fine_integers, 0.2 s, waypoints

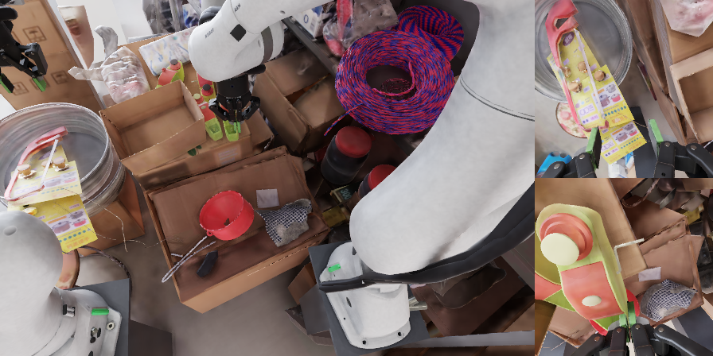R 410 -84 68, -21 -5 -98, -12 -99 8, 4. L 484 369 186, -1 0 -100, 0 -100 0, 59. Camera -106 -7 718, 47 -17 -87, -19 -98 9
40973,-8437,6835,30518,-2005,-3177,400,48434,36913,18588,31403,32,-150,5917

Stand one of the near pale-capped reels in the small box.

40733,-8318,12599,30515,-1994,-3216,1,48429,36898,18576,31397,46,-152,5885
